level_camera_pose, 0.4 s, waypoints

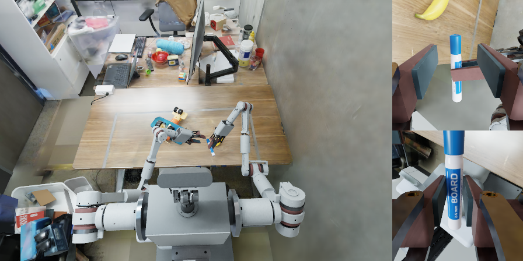R 73 1185 671, -48 81 -33, 79 57 24, 16. L 11 1151 701, 73 65 22, 62 -76 19, 42. Camera 1366, -1 83 55, 100 2 0
R518796418452581467579557524016 L503788425573565522562424519042

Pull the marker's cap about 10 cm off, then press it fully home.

R518796418452581467579557524012 L512797428573565522562424518042
